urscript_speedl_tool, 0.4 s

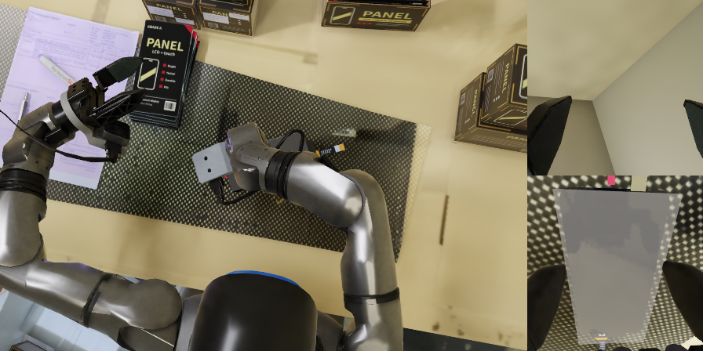R -18 893 165, 0 100 -1, -29 1 96, 70. L -174 692 249, 88 -21 42, -21 61 76, 81. Camera 922, 0 99 16, 100 0 0

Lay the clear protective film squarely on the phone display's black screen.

speedl(in_tool([-0.001, 0.000, 0.014, 0.00, 0.00, 0.00]), a=5) # right
rq_move(46) # right
speedl(in_tool([0.000, 0.000, 0.000, 0.00, 0.00, 0.00]), a=5) # left
rq_move(0) # left
